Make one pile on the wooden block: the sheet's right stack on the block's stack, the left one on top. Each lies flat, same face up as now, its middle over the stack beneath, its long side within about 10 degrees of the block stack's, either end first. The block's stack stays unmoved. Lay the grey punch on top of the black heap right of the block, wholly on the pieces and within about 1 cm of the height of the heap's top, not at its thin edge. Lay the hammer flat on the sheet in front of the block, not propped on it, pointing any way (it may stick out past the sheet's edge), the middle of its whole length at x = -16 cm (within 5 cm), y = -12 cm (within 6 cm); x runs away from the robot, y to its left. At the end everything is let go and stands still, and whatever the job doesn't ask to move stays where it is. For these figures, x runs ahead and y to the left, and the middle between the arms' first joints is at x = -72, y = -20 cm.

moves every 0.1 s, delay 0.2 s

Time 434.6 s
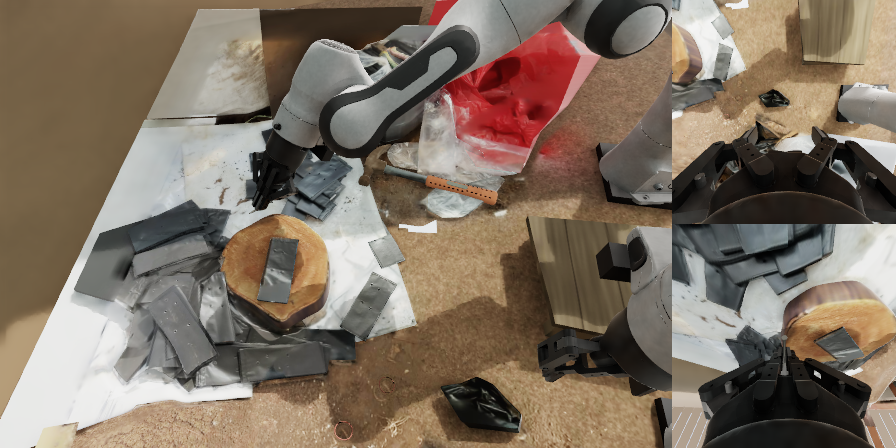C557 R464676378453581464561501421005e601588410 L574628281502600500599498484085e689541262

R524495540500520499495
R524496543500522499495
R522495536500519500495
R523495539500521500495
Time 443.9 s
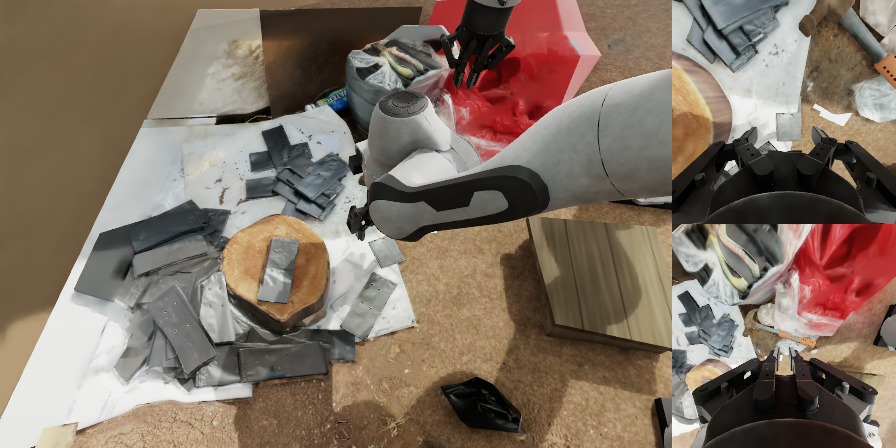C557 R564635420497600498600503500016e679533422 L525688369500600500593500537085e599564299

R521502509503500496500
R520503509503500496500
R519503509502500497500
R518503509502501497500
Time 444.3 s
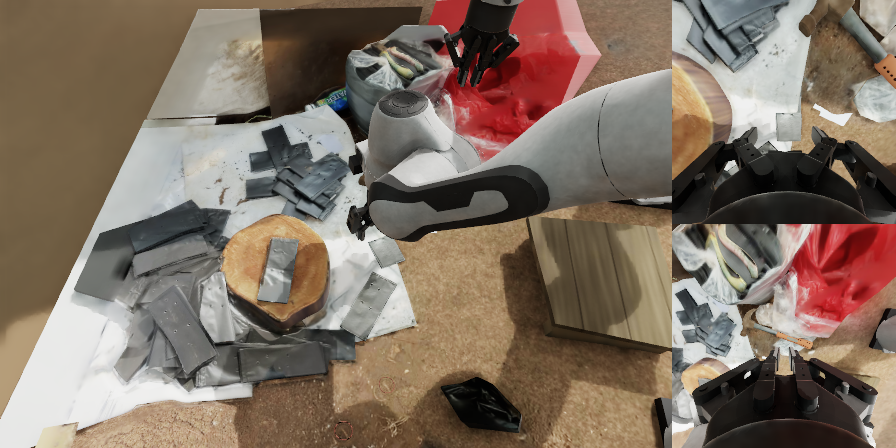C557 R565635420497600498600503502016e681533422 L525688369500600500593500537085e599564299

R516502507502501498500
R511500505
R506499502
hold
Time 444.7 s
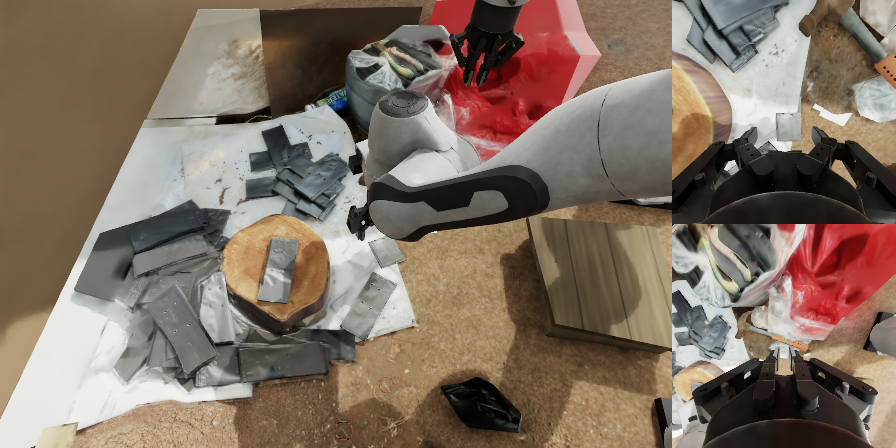C557 R569635422500600500600500503016e683534422 L525688369500600500593500537085e599564299

hold
R498501499
R498501499
R498501499
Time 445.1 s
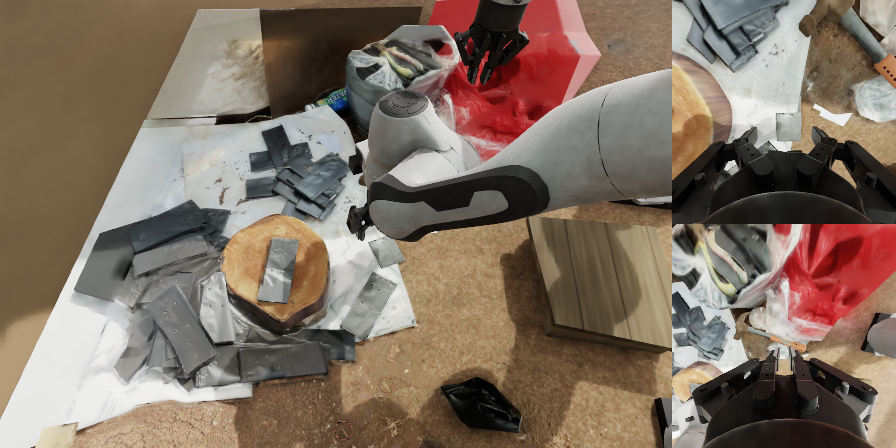C557 R570635422500600500600500502016e685534422 L525688369500600500593500537085e599564299

R498501499
R498501499
R498501499
R498501499
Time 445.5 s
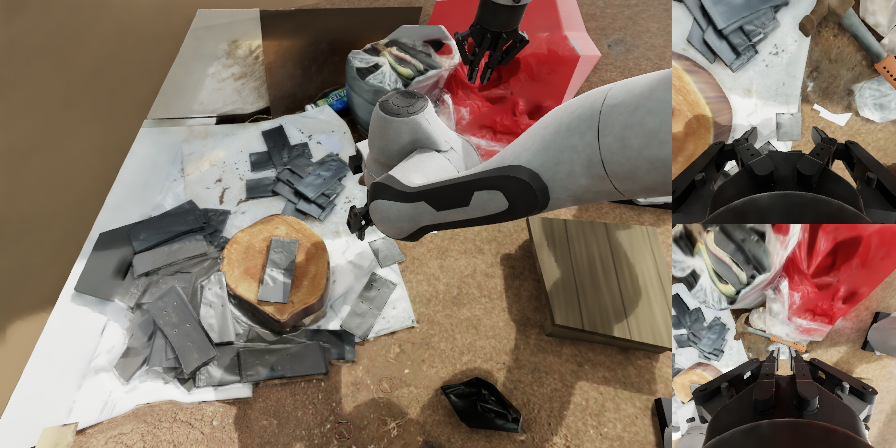C557 R570635422500600500600500501016e685534422 L525688369500600500593500537085e599564299

R498501499
R498501499
R498501499 L501500499
R498501499
R498501499
R498500500
R497499500
R497499500
R497499500
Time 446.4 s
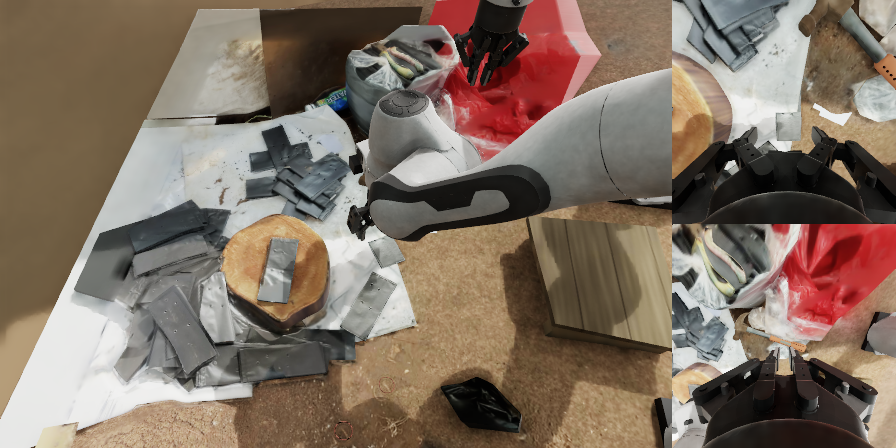C557 R570635422500600501600500502016e684534422 L525688369500600500593500537085e599564299

R498499500
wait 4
L500508501
L500517504500499500500
L500527505500498500500
L499534507
L497533508500497501500
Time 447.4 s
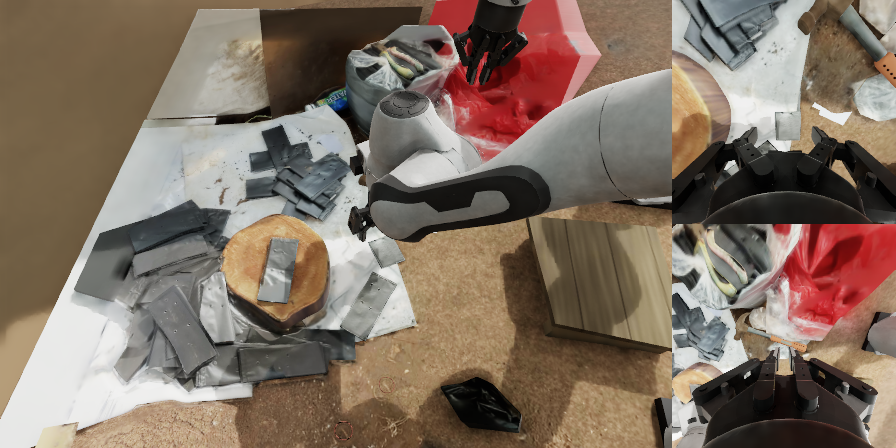C557 R570635422500600501600500501016e684534422 L526689368501600500593500537085e599564299

L495532508
L493528508
L492525508
L490519508
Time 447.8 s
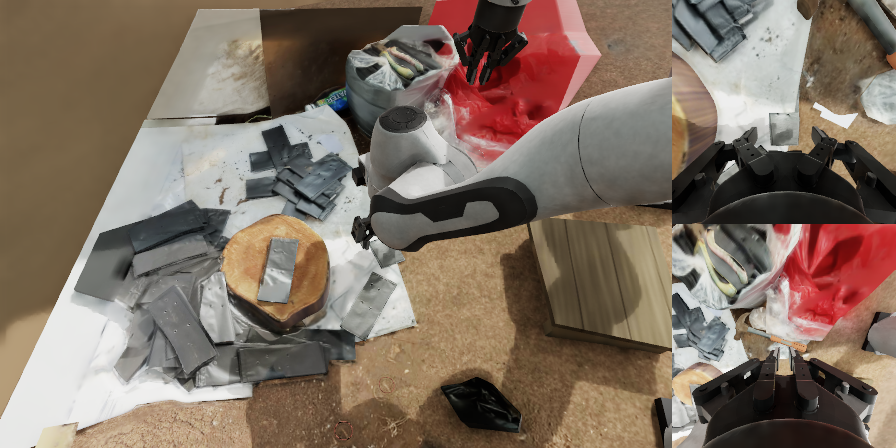C557 R570635422500600501600500501016e684534422 L528696368503600499592498538085e597567301

L490517508
L490516508
L490515508
L490514508
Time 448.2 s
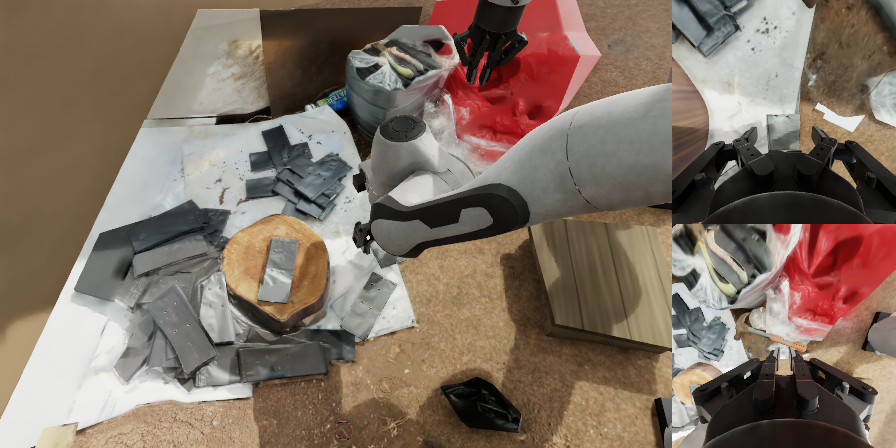C557 R570635422500600501600500501016e684534422 L529700368503600499592498539085e596569302

L491512508
L491511507
L492510507
L492509507501499503492
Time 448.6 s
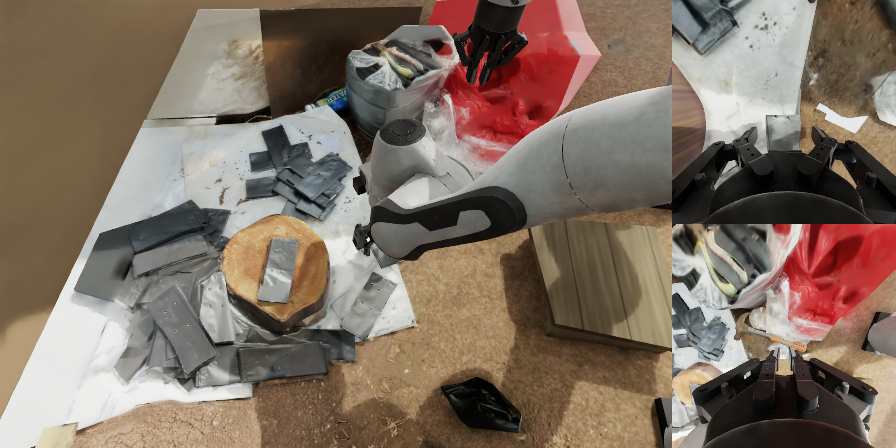C557 R570635422500600501600500502016e684534422 L529702368503600499592498539085e596570302

L492509507501499503492
L492508506501499502488
L493508506500499502494
L493508506500499502490
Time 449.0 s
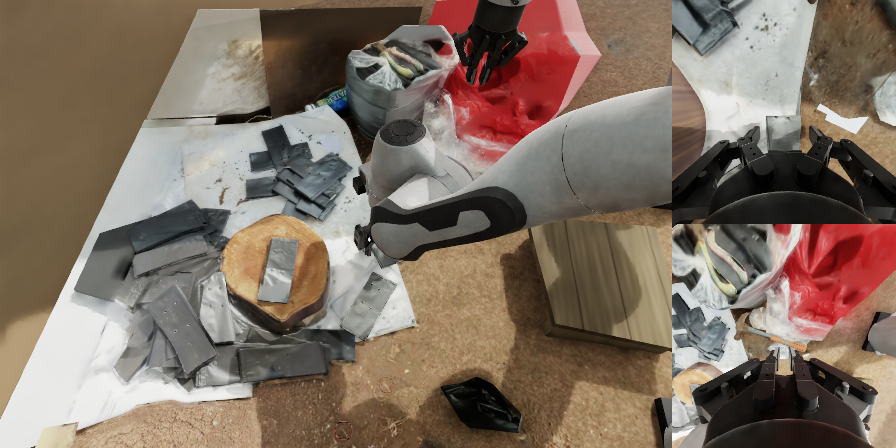C557 R570635422500600501600500502016e684534422 L529702368502600499592498539076e596570302

L494507506500499502494
L495505505501499502490
L496502504501500501494
L500500500500500500500
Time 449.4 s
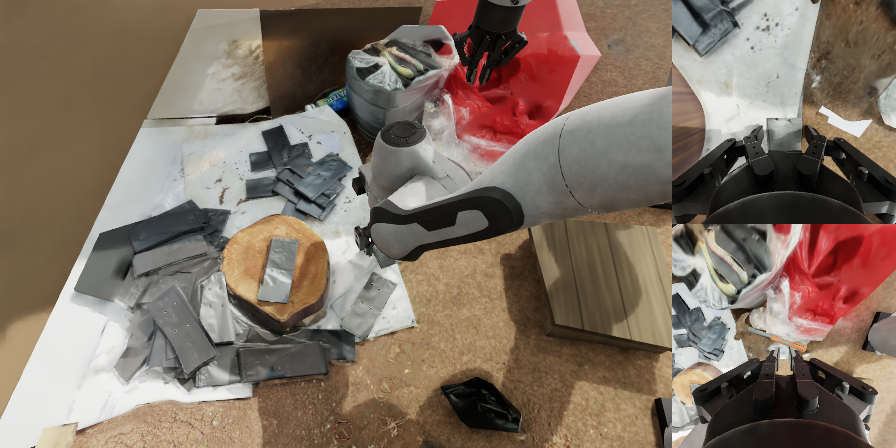C557 R570635422500600501600500502016e684534422 L528703368501600499592499539064e596570303

L500500500
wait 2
L500502500
L500504500501500500500
L500504500501500500494
L500504500501500500494
L501503499501500500482
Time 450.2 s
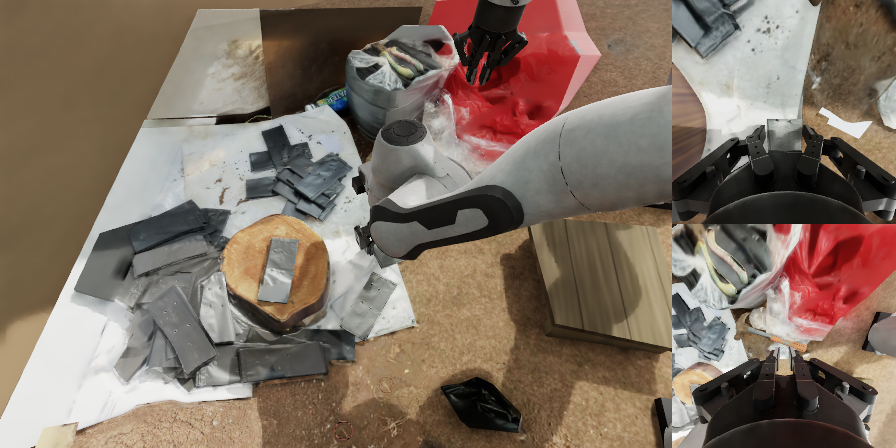C557 R570635422500600501600500502016e684534422 L528703369501600499592500539058e596571303

L500500500
hold
hold
L500500500500500500514
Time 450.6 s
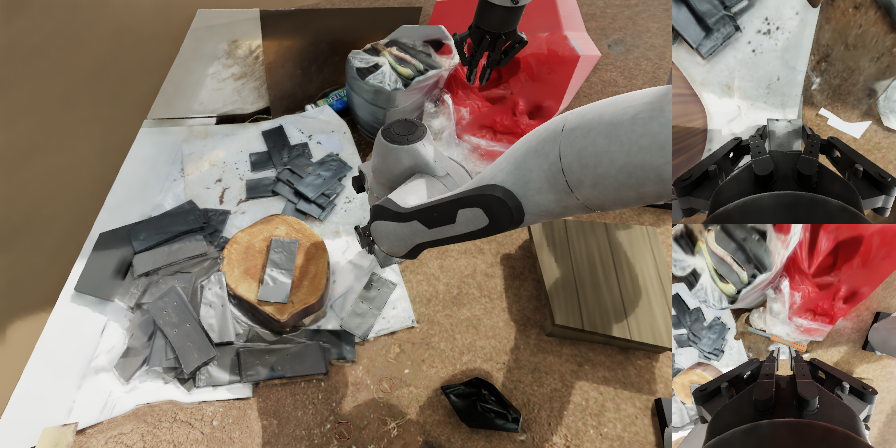C557 R570635422500600501600500502016e684534422 L528703369500600499592500539053e596570303

L500502500
L500504500
L500504499500500500480
L501502499500500500472
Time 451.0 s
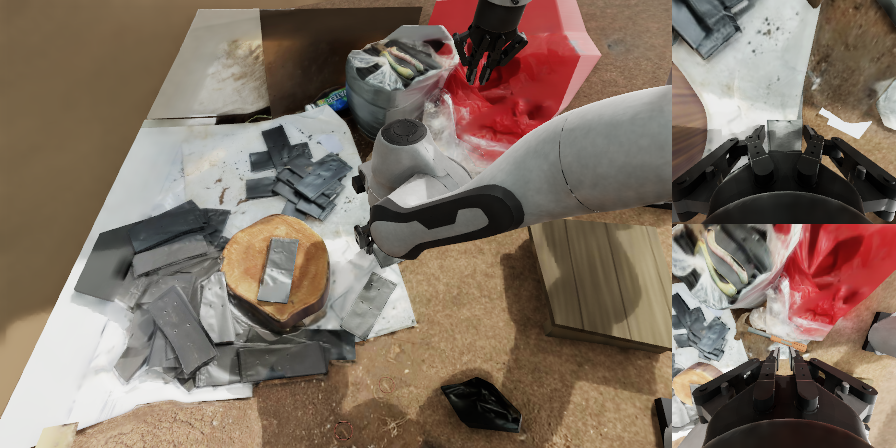C557 R570635422500600501600500502016e684534422 L528703369500600499592500539064e596570303

L501501499500500500475
L502504499500500500485
L501504497500500500487
L501504497500500500487
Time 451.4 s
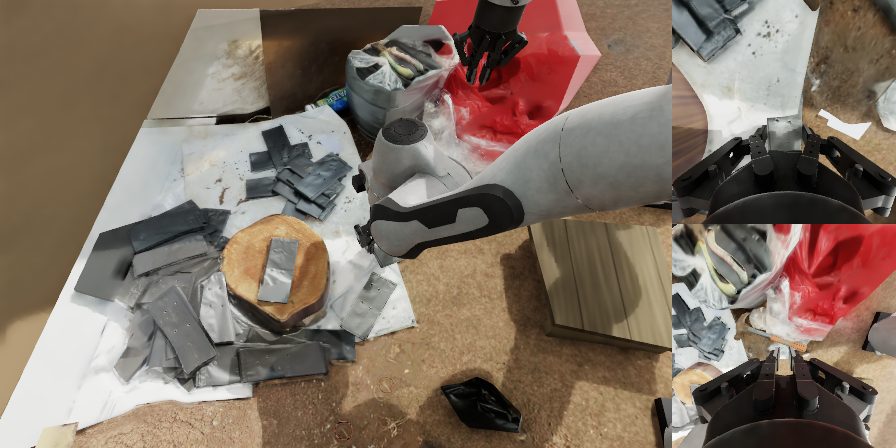C557 R570635422500600501600500502016e684534422 L527703369500600500592500539053e596570303

L501504498500500500487
L501504498
L501504497
L501504497
L497498495
L492491493
L484479489500502500490
L477467485500504499490
L471451481500510499490
L468439477499516498490
L463435474499520497490
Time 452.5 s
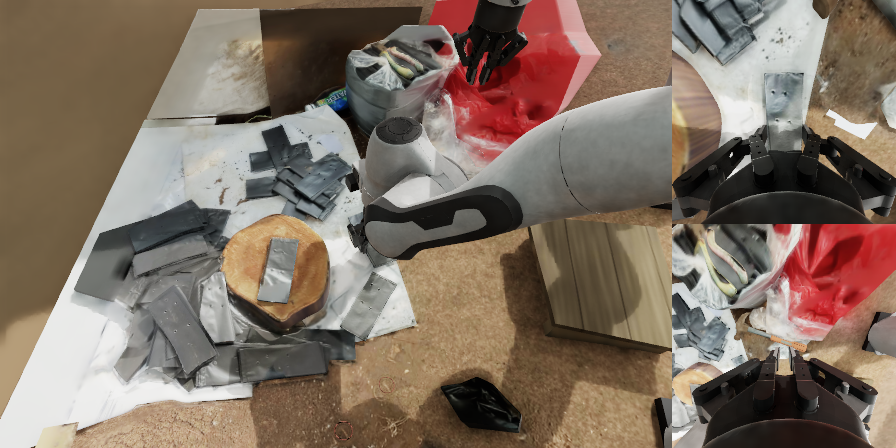C557 R570635422500600501600500502016e684534422 L522699368498600500592502538053e595570302

L460435472499522496490
L461451472500520496490
L463467474500519496490
L466479477500517495490
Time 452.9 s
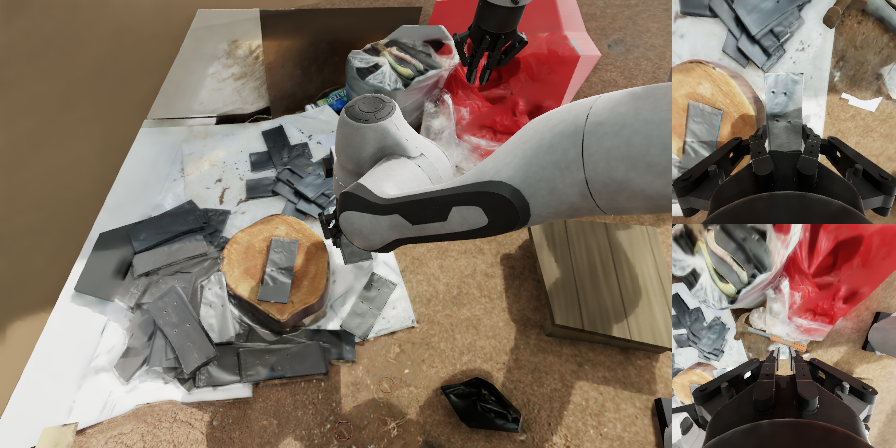C557 R570635422500600501600500502016e684534422 L508683360496600499597504522053e595567296

L477489486501513495490
L475496489501513495490
L472500488501514495490
L466500485501515495490
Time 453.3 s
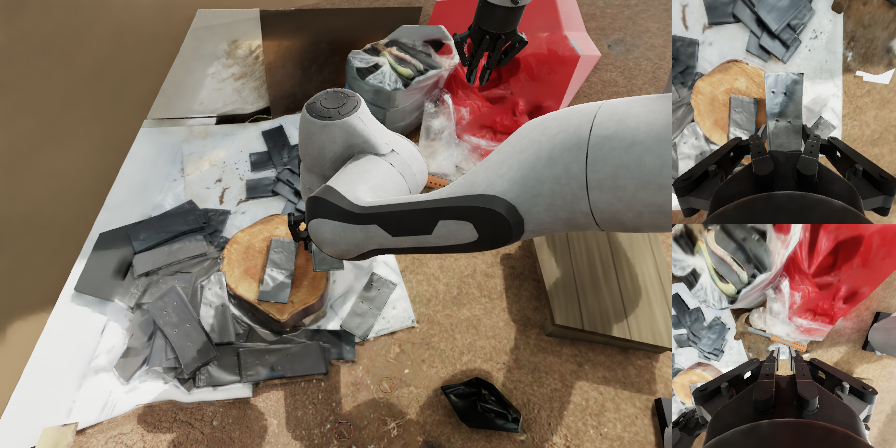C557 R570635422500600501600500502016e684534422 L497676352496600498600504509053e592568293

L471499487501513496490
L468501485501510496490
L469502486501509496490
L469503487501508497490
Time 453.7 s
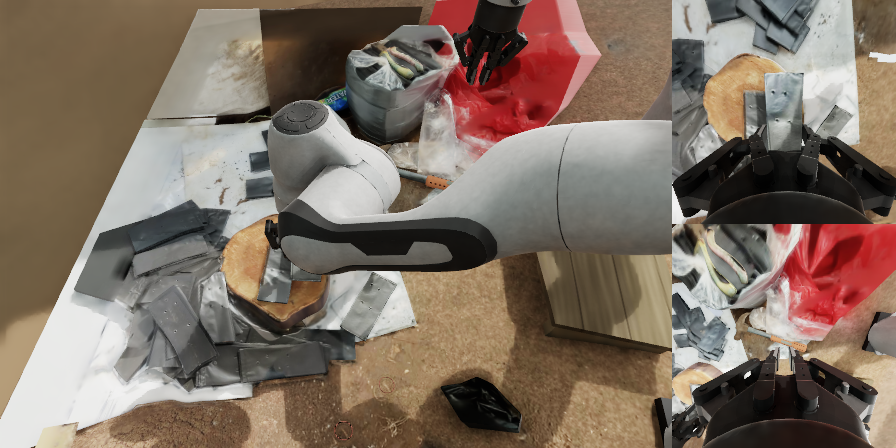C557 R570635422500600501600500502016e684534422 L487677347497600498600503498053e588575292

L476502490501506497490
L481505492501505497490
L486507494501504497490
L489508495501504497490
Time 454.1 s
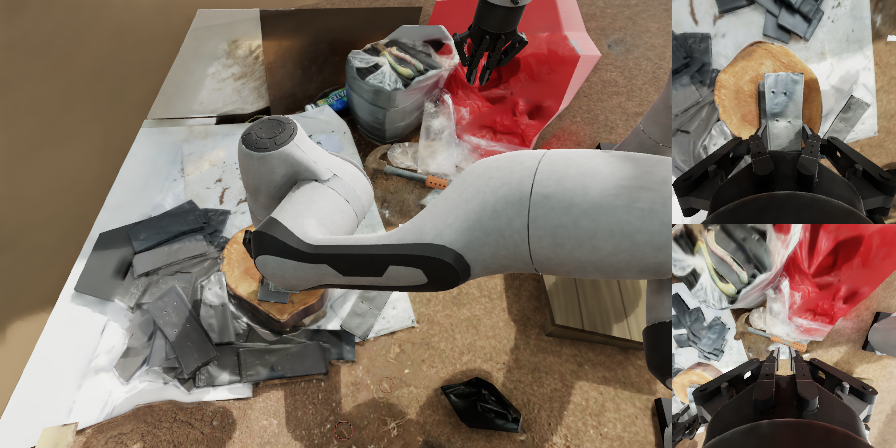C557 R570635422500600501600500502016e684534422 L479679343498600499600502493053e583582291

L491507495500503497490
L492505495500503497490
L495500496500503497490
L497499497500503498490
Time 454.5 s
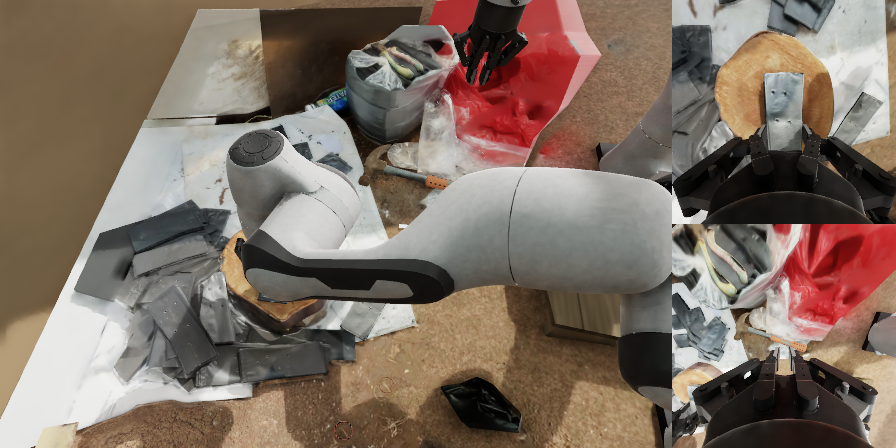C557 R570635422500600501600500502016e684534422 L476683341498600499600502493053e581587291

L499500498500504498490
L500501498500504498490
L500503498500503498490
L501502498500503498490
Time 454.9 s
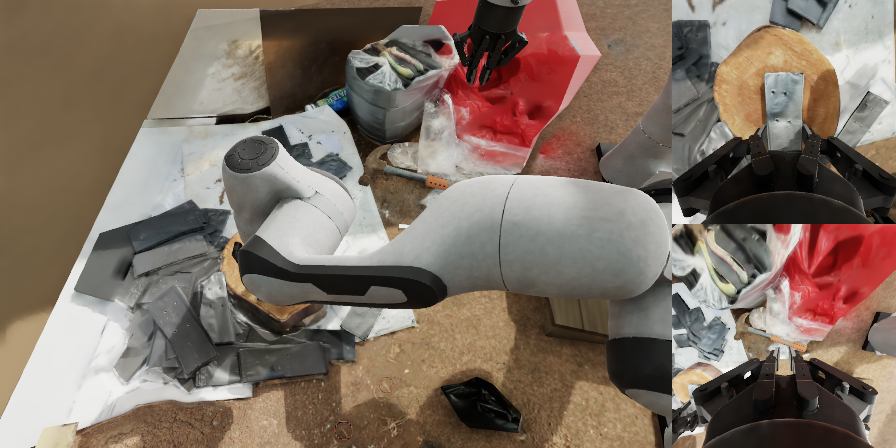C557 R570635422500600501600500502016e684534422 L474685341498600500600502493053e580590291

L501502498500503498490
L501502498500503498490
L501502498500503498490
L501502498500503498490
L501502498500503498490
L501502498500503498490
L501502498500502498490
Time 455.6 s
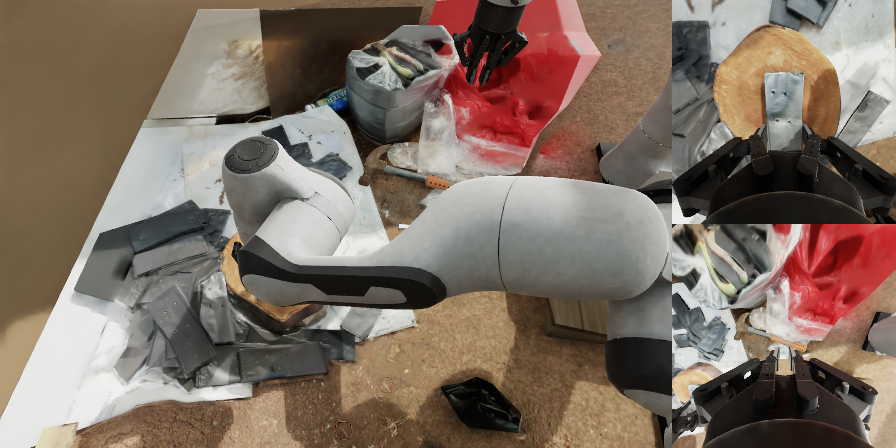C557 R570635422500600501600500502016e684534422 L474685341498600500600502492053e580590291

L501501498500502498490
L501499498
L502499498500502498515
L502499499500501499515
L502498499500501499515
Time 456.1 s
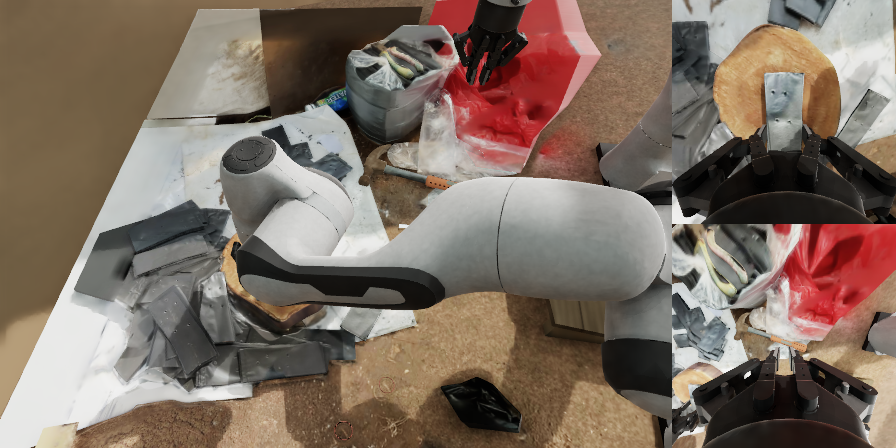C557 R570635422500600501600500502016e684534422 L474685341499600499600501491053e580591291

L501496500500500499507
L501485500
L500474500
L512464499501502500500
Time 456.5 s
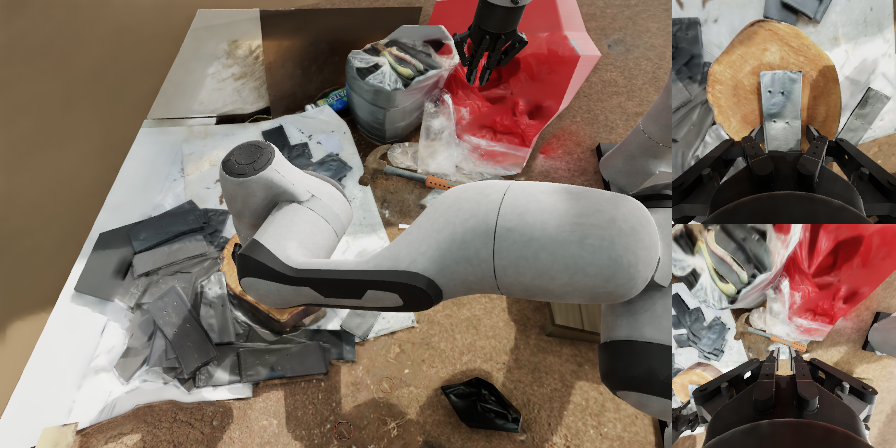C557 R570635422500600501600500502016e684534422 L475687340500600499599500490068e580592291

L526458498501505500500
L543463496501509499515
L556471492500511499515
L563479489500512500513
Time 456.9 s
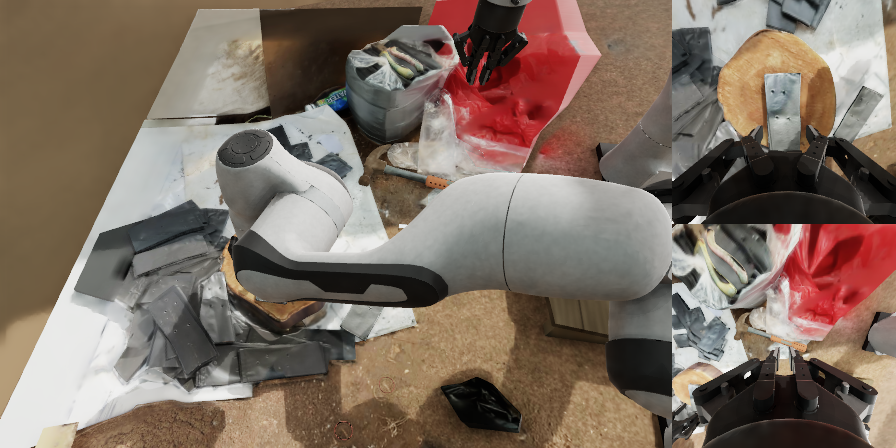C557 R570635422500600501600500502016e684534422 L475681341500600499599500487069e581588291

L554486489500509500500
L557490486500509500500
L559491485500510501500
L563492485500512501500
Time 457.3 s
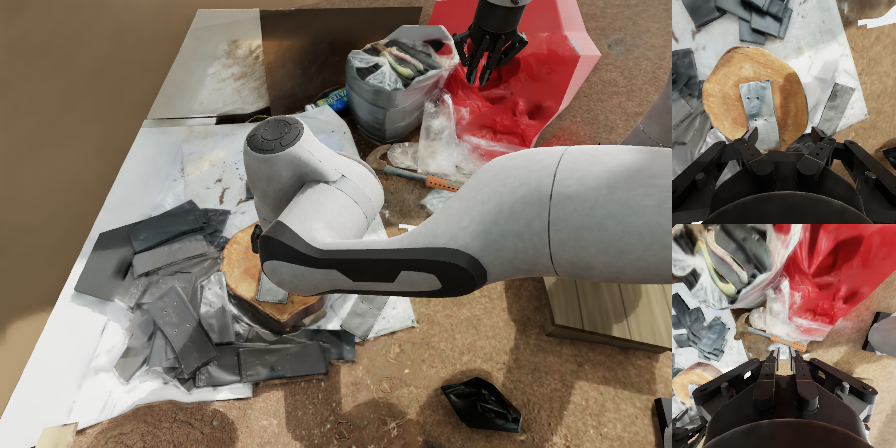C557 R570635422500600501600500502016e684534422 L486676340501600499597499476083e586575287

L554492486500509501500
L555496485500509501500
L555501485500510502500
L557506484501511502500
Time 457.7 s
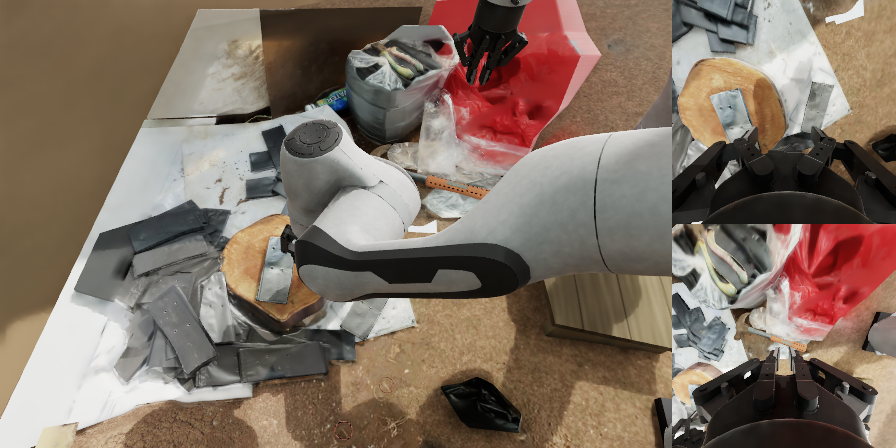C557 R570635422500600501600500502016e684534422 L498676339502600499594498466083e592565285

L548504485500508502500
L538509486500507502500
L529511487500507502500
L523513489500506502500
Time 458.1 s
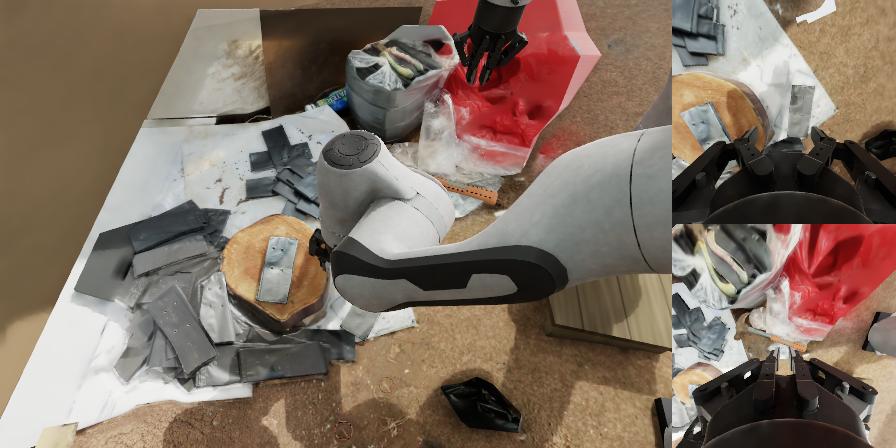C557 R570635422500600501600500502016e684534422 L509680338502600500590498456083e596560283

L520513490501505502500
L517511492501504502500
L513509493501503502500
L511508494
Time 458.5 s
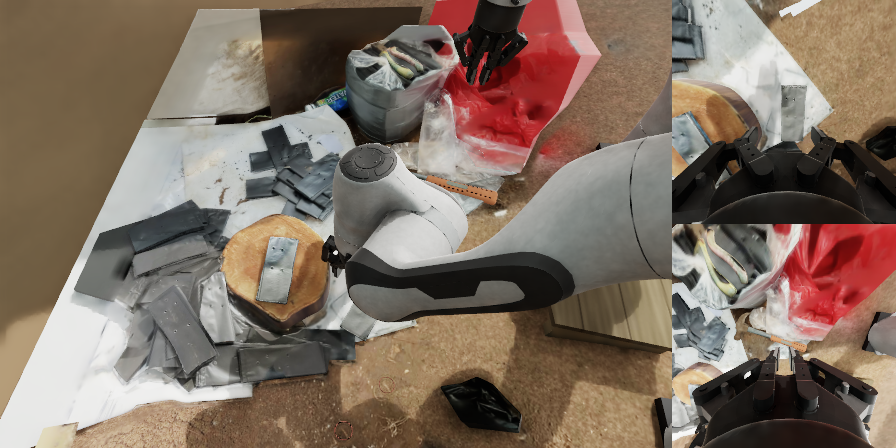C557 R570635422500600501600500502016e684534422 L513684336502600499587498451083e597559282

L509509495
L508510495
L507510495
L507509494
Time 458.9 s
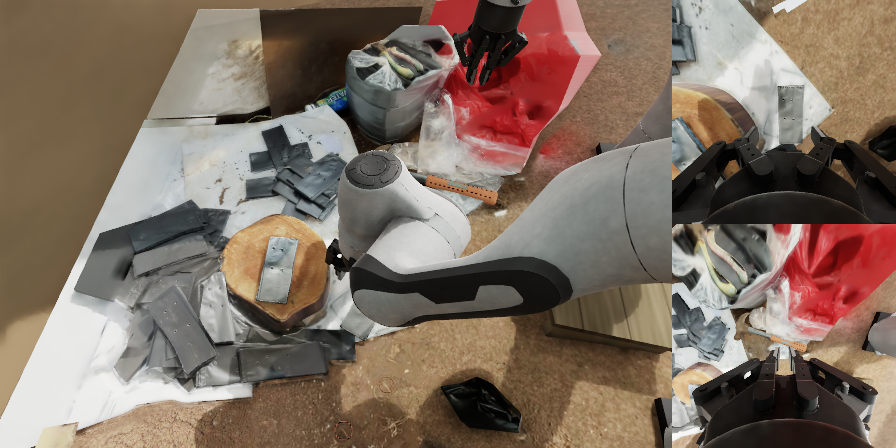C557 R570635422500600501600500502016e684534422 L515687336502600499586498448083e597559282

L507506494
L506503494
L506501494
L506500494
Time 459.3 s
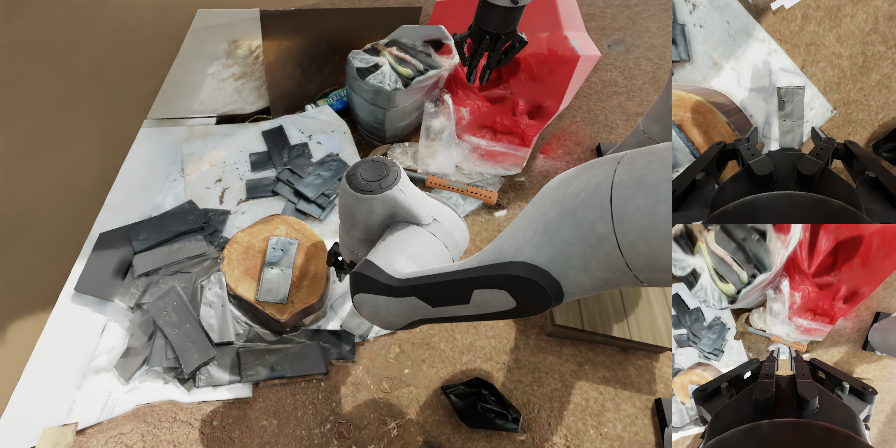C557 R570635422500600501600500502016e684534422 L515689336502600499585498448083e596560282

L506499494
L506499494
L506499493
L506498494
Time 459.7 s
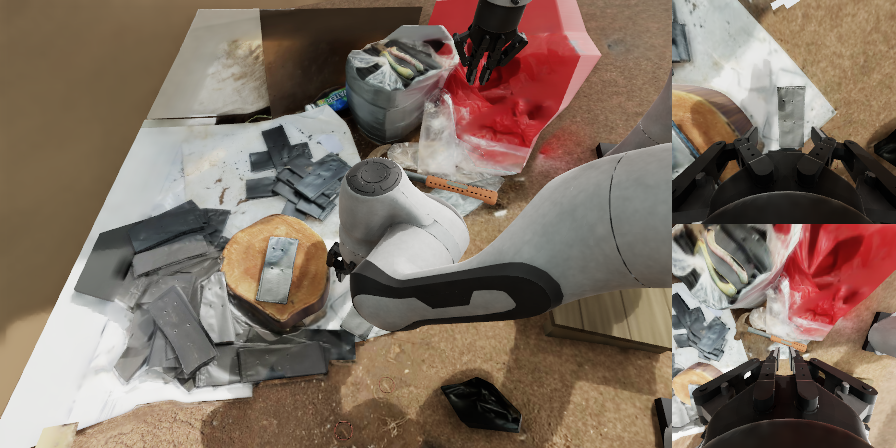C557 R570635422500600501600500502016e684534422 L515690336501600500585499448083e596560282

L505496495
L504495497
L502495499
L501497500
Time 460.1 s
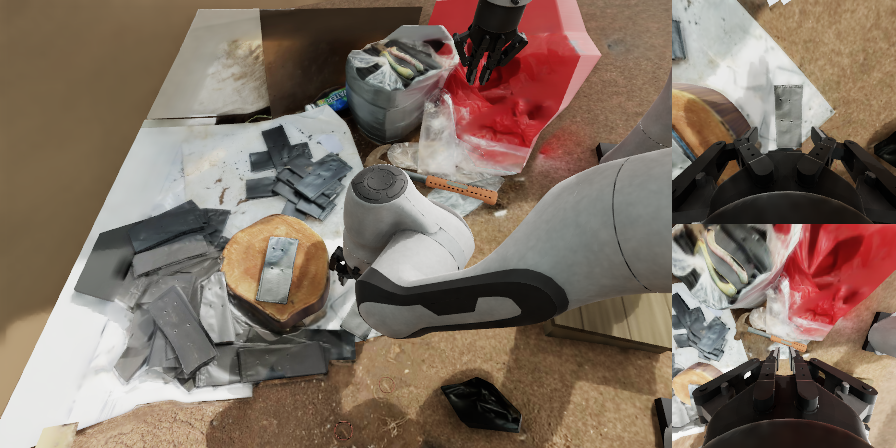C557 R570635422500600501600500502016e684534422 L516690335500600500585500448083e596559282

hold
L500502501
L499503501
L499502502
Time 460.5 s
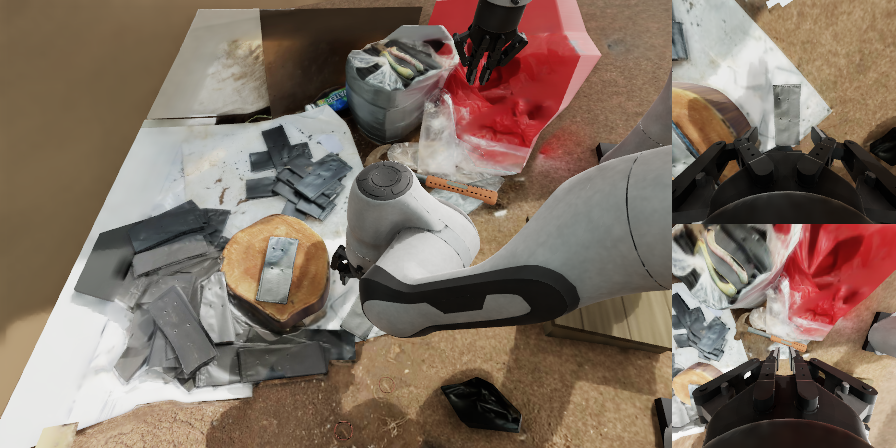C557 R570635422500600501600500502016e684534422 L517689334500600500586500448083e597558282

L499502502
L499502502
L499502502
L499502502
L499502502
L499502502
L498502502
L498501501
L498501501
L497500501
